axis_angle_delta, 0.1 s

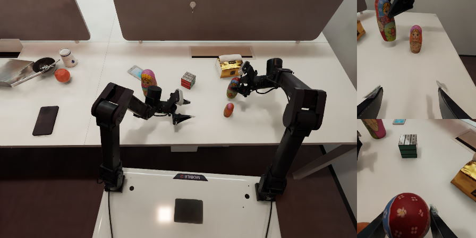R 470 -200 111, 32 75 -57, 89 -44 -8, 48. L 344 17 64, 14 -95 -26, -99 -15 2, 77. Camera -187 45 866, 51 2 -86, 6 -100 1

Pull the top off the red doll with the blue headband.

right position: -3.6 6.3 3.0; rotation: 0.05 -0.35 0.93 10.4; gripper: 3.1
left position: -0.8 -0.2 -1.4; rotation: -0.22 -0.09 0.97 9.4; gripper: 7.8
